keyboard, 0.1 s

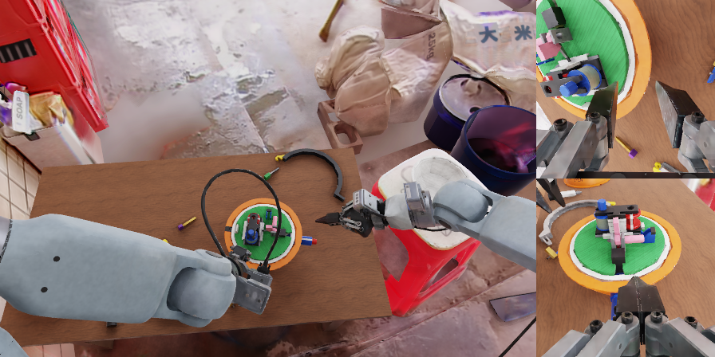R 119 779 333, -87 49 10, 11 -1 99, 0. L -54 789 236, 13 91 39, -35 42 -84, 31. Camera 1381, 0 87 50, 100 0 0

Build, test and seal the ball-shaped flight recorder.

L> f6 s5 i1 q3 l2 x1
